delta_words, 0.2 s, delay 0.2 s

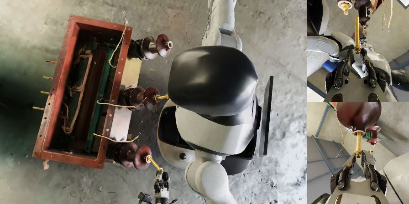R 86 1220 247, -79 25 -55, 56 65 -51, 16. L 36 1163 -137, 0 40 92, -57 -75 33, 16. Camera 2134, 0 99 17, 100 0 0

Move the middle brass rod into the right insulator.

R right 39 up 21 away 21 tipaway 2 ccw 11 tipleft 6 close 16 L left 21 up 17 away 88 tipnear 5 cw 26 tipleft 2 close 16
